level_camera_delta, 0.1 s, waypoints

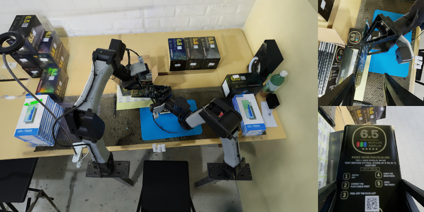R -27 822 508, -76 2 65, 11 -98 16, 93. L -93 704 489, 52 85 12, 30 -5 -95, 44. Camera 948, 0 89 47, 100 0 0

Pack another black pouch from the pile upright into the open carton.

R479462491525479504485 L502504509504501500501
